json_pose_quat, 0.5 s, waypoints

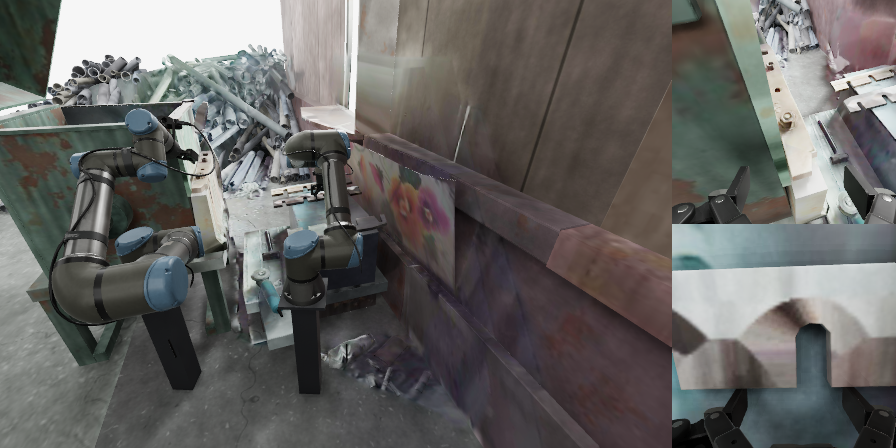R 782 -299 17, 0 -7 -100, 26 -96 7, 88. L 259 198 406, 80 15 -59, 11 -99 -10, 87. Camera -829 -426 742, 88 3 -48, 4 -100 0
{"right": {"position": [0.782, -0.299, 0.017], "rotation": [0.037, 0.991, 0.129, -0.005], "gripper": 0.088}, "left": {"position": [0.259, 0.198, 0.406], "rotation": [0.071, -0.891, -0.025, -0.449], "gripper": 0.087}}

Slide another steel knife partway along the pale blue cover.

{"right": {"position": [0.804, -0.289, 0.016], "rotation": [0.037, 0.989, 0.143, -0.004]}}
